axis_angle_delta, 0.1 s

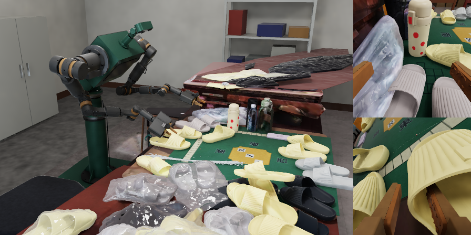R 348 71 64, 85 9 -52, -24 -81 -53, 22. L 422 430 162, 94 1 -34, 1 -100 0, 72. Camera 1007 -1675 853, -32 88 -34, 94 35 0

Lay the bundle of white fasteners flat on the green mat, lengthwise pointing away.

right position: -3.5 -0.4 2.6; rotation: 0.79 -0.54 -0.30 0.1; gripper: 2.3
